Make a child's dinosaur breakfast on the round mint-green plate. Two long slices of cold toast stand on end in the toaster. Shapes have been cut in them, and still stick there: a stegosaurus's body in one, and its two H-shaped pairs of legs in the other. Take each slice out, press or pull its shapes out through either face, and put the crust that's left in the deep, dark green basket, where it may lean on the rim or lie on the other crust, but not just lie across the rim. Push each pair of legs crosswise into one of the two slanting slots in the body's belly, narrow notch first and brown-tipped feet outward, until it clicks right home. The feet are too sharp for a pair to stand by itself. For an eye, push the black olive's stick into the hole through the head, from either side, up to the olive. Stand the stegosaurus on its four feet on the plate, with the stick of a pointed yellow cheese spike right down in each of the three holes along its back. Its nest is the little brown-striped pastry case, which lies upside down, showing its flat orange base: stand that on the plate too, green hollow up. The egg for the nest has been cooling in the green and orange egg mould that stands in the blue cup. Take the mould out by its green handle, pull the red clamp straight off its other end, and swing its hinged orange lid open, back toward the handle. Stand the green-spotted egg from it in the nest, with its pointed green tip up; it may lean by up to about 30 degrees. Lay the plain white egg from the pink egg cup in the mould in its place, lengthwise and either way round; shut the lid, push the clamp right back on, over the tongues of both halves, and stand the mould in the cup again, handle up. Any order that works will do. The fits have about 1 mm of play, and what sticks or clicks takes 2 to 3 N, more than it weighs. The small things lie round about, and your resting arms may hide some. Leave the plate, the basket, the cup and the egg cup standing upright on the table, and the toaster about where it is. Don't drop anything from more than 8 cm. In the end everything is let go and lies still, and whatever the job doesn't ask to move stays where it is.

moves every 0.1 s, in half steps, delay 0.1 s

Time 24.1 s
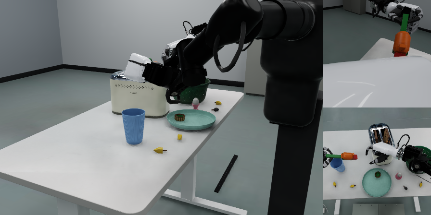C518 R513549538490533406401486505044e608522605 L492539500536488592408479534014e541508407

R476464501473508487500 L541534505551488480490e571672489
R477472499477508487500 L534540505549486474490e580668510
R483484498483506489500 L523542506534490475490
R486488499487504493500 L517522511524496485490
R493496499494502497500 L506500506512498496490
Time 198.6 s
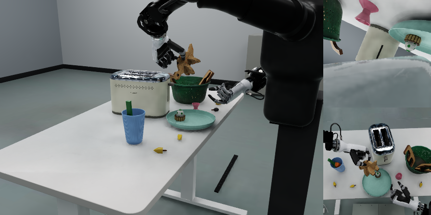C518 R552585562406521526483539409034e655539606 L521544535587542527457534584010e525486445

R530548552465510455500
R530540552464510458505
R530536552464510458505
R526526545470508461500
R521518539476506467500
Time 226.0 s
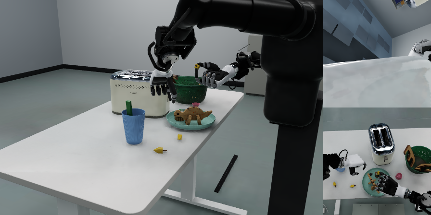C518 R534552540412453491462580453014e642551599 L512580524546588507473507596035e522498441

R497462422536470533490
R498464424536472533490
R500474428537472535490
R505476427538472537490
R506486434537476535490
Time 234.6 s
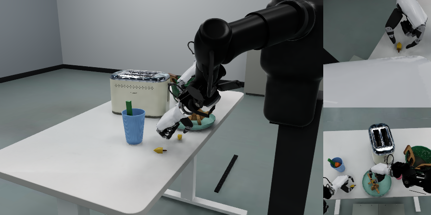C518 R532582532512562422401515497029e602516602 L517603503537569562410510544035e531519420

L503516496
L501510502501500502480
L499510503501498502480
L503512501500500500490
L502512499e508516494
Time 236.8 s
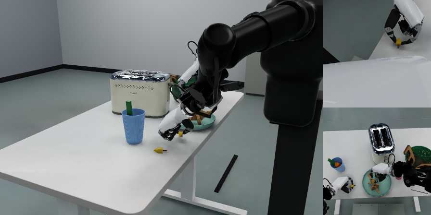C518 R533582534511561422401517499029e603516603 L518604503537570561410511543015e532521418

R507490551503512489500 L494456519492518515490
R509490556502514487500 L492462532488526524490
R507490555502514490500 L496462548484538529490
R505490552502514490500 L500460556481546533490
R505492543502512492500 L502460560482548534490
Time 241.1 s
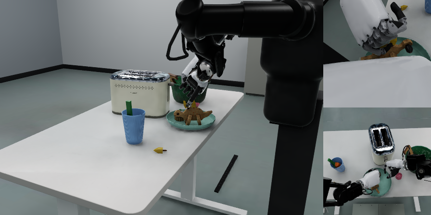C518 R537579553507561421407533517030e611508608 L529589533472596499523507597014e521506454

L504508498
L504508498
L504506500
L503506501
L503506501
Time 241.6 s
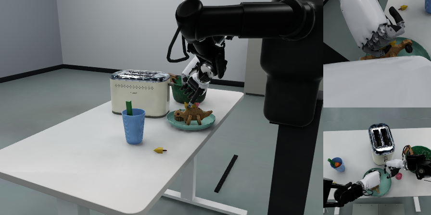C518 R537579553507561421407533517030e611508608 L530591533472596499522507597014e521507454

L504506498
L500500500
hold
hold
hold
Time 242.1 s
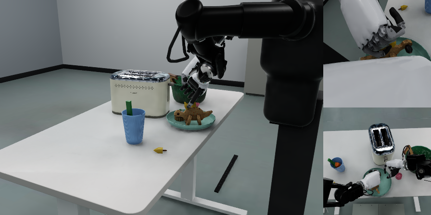C518 R537579553507561421407533517030e611508608 L530591534472596499523507597014e521507455

hold
L500500500501500502525
L500500500501500502525
L502502499500500500517
L502502499500500500505
hold
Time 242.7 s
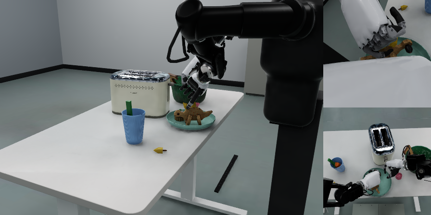C518 R537579553507561421407533517030e611508608 L530591534472596499522507597030e521507455

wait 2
L502476499
L503452496
L490436485504494498500
L475436470503488496500
L456430442501478493500
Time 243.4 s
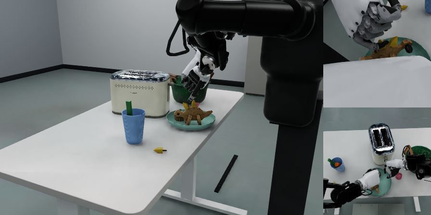C518 R537579553507561421407533517030e611508608 L530582531474597499520506598030e522502449

L444422424499472489500
L444436412500474487505
L452452410502478487505e543474384
L460486403503482485500e550494390
L463514395502484483500
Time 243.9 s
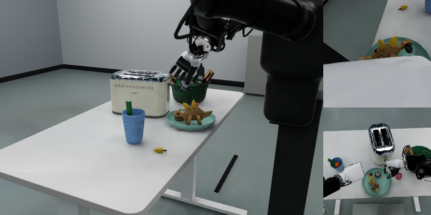C518 R537579553507561421407533517030e611508608 L521569513486599495504506600032e528492427

L458546391504486482500
L452564392507486483500
L449586396505486484505
L448594406505488488505
L455594420502490490500
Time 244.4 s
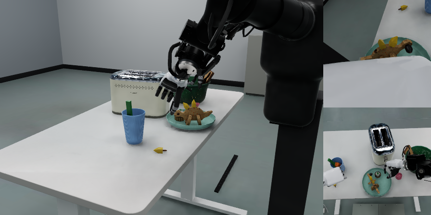C518 R537579553507561421407533517030e611508608 L512580491500600500497500600033e537494411

L463588434500492491500
L473564458502496495500
L481548469500496496500
L493524486
L499510494
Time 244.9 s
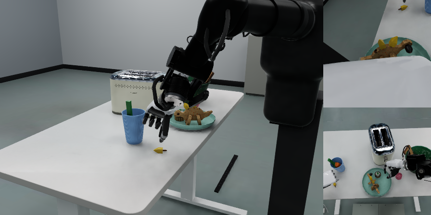C518 R537579553507561421407533517030e611508608 L503599476506600502491499600033e534501413

hold
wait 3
L496514500
L496526500
L500526500
L503522501
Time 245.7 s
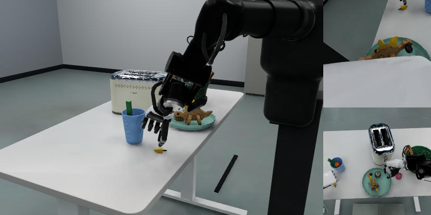C518 R537579553507561421407533517030e611508608 L502602476507600502490499600033e533504415

L500520500
L500518500
L500516500
L500510500
L502508499498500501482e503512494
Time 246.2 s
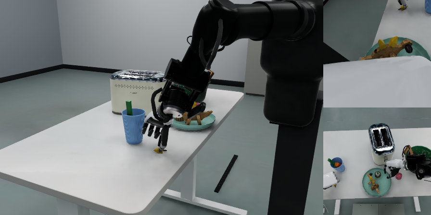C518 R537579553507561421407533517030e611508608 L502606476507600502490499600033e531507416

L500510500498500501482e505514493
L505518493499500498492
L504516491
L508516489495500498481
L510516488495500498481
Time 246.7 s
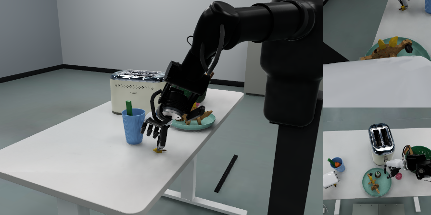C518 R537579553507561421407533517030e611508608 L501607477505600504490496599020e532509416

L510512493496500497491
L505510488495500498491
L505508488495500498491
L505508488
L505508488
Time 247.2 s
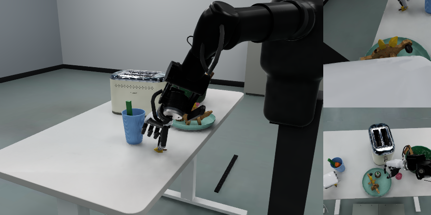C518 R537579553507561421407533517030e611508608 L501607477506600503490497599013e532508416

L505508488
L505508488
L505508488
L505508488
L505508488
L505508488
L505484488
L505460488
L505446502504498498491
L508448507508496498491
L535462515516490492491
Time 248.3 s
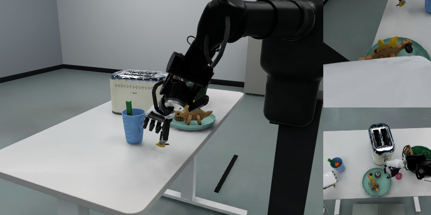C518 R537579553507561421407533517030e611508608 L504600476508600503490498599013e534504413

L556470525525486487491
L558480533526484481491
L547486538522482477491
L545484560526480468491
L549480580531478461491e496536502
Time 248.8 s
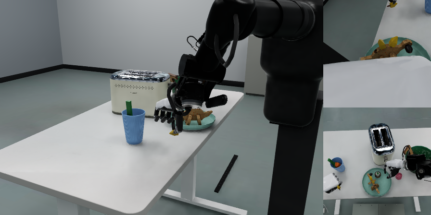C518 R537579553507561421407533517030e611508608 L514593485521594525473481594012e537504410

L550478586532478458491e497544504
L559490573530476450491
L551480575530480450491
L547472575530482450491
L542466571530484450491
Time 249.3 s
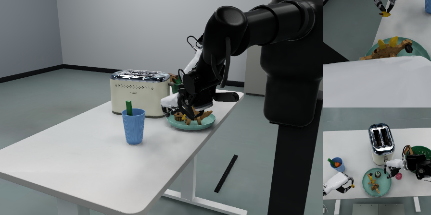C518 R537579553507561421407533517030e611508608 L523587503543572554446472580012e535512412

L539466565530484450491e507552505
Re496490497 L534464559530484450491e514556501
Re496490497 L540474546527486445491
L532464547530488446491
L526458545531488447491
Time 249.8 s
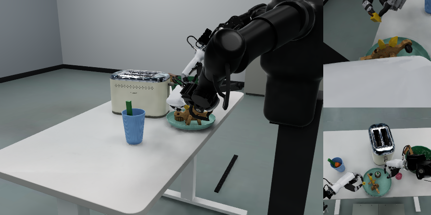C518 R537578553507561421407533517030e610507608 L530576520556525579422484561012e537524414

L519458540529488448491
L515456537529488448491
L511452533531490447491e525548505
L509450529531490447491e528550506
L505456522531490447491
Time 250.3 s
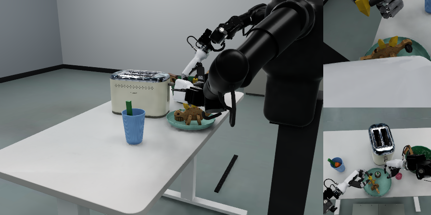C518 R537579553507561421407533517030e610507608 L531564529549481585414505551012e539534416

L501450522534490448491
R498498501 L492448520534490448491
L490448519534492448491
R494494506504498503500 L483448516535492450491
R489490508506498503500 L480448513535492450491
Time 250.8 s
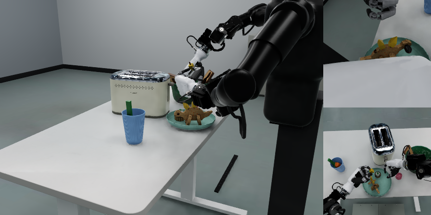C518 R536578553507562422407532517030e610506608 L527552534517437576419534547012e546545420

R471474518506496511500 L474452511535492450491e539548522
R455460526504496516500 L472454511537492451491e544550527
R438436528505494527500 L472464511538494448491
R431422528508492536500 L466464509536494449491
R427408521513488545500 L461470507536494452491
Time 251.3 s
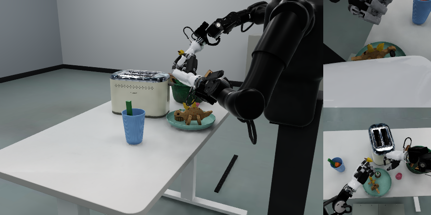C518 R526568558501566425402517513030e610503607 L518541536478417551435552555012e554555426

R431404516519484549500 L459472508537494451491
R435406501522484550500 L456482510536494452491
R438412490522488550500 L456486512535496454492e527530551
R445426468517494545500 L457494514530496462492
R451436458515500542500 L460500514523496467492
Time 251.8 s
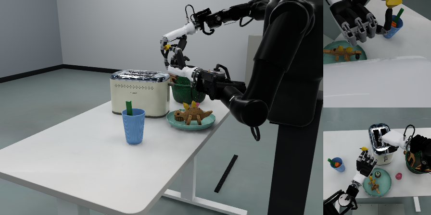C518 R509546559478574436404472501030e609499606 L506537538440423524455556569011e559562437

R454446443510506540500 L448508521521494466492
R455450433503510539500 L438512528520494465492
R470468435498510530500 L451510526514496475492e471492543
R479480443493510522500 L467502520509498484492e466486525
R487490464493506513500 L479494507503496494492
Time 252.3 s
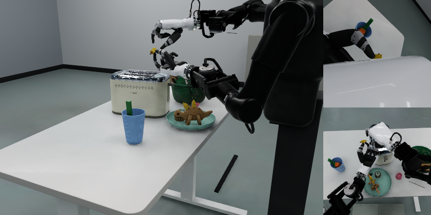C518 R497533546449565443419442506030e601501601 L494541543420441510468556576011e559564449

R493496479495504507500 L490494503
R496500493
R500500496 Le481490494
Le481490494
L494494497
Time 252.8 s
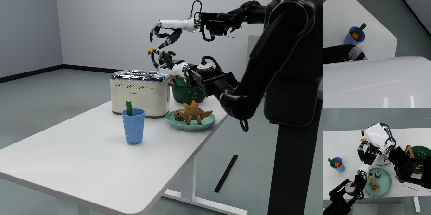C518 R496532542445561443422438510030e597503598 L493541544418443508469556577011e555563450

hold
L503504501
L503502501
hold
hold
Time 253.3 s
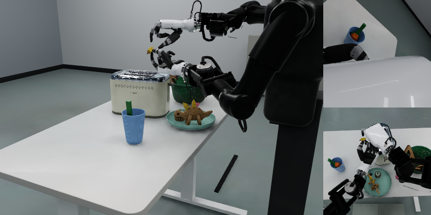C518 R496532542445561443422438510030e597504598 L492540543419442508468556576011e555562449

hold
hold
R495508498490490503500
R488516499478478505500
R486524507472476503500
R484522508474478502500
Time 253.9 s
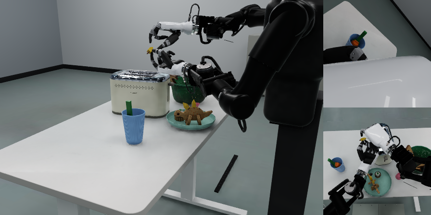C518 R495533541449555434423437508030e598507600 L492540543419442508468556576011e554562449

R489516506485488501500
R490514503489492501500
R489512497488490502500
R490510498489492501500
R491510496496496500500
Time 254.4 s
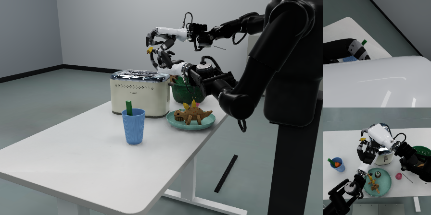C518 R492536542458542420423437507031e598515599 L492540543419442508468556576011e554562449

R489508497
R490506494
R493506495
R498504496499498498467
R501502497500498500467
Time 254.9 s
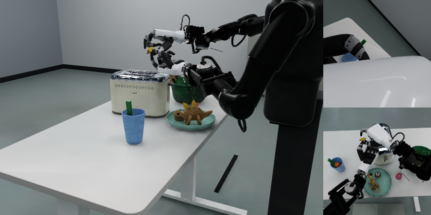C518 R490538541459541418423437507022e597517598 L492540543419442508468556576011e554562449

R499500498500500500490
R499500498500500500490
R499500498500500500490
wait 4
L500500500502500499530
L500500500502500499530
L500502500500500500521
L498502501500500500505
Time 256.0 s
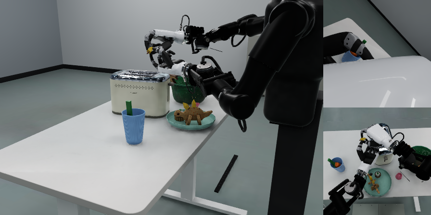C518 R490538541459541418423437507014e596517597 L492540543419442507468555577029e554562449

hold
hold
hold
R501484515
R500468530
R502456533504498503490 L499504478
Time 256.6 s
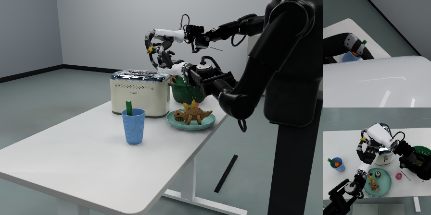C518 R490536542460541418423437507014e597516598 L492540544419442507468555577031e554562448

R505456527506494503490 L501510454500502500500
R515460508514488509490 L496502432497508504500e493484418
R526464493520482512490 L491490423496512505500e487472403
R551474484530476514490 L486472422491506514500
R569480489534474513490 L490468430488504520500
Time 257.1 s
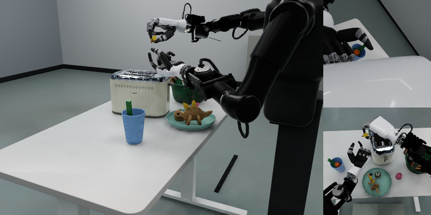C518 R495527544466548419427432490014e601510602 L491538531421440512471555579032e553559435

R582492497533476514490 L501460450487508518500
R590502507530478514490 L511454465488510516500
R593524514527480513490 L517456482493512513500
R596538519526484515490 L518464491495512507500
R589562514528486515490 L512480496496506505500
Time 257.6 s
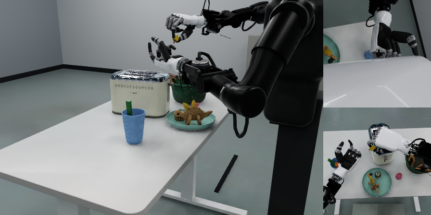C518 R515528543475565428440431459014e612503608 L492528522430432522470556577032e551551421

R577574509530488514490 L504492500
R563592496536490513490
R556602486541490512490e523528508
R547610473544488511490e502532504
R535614468546492510490
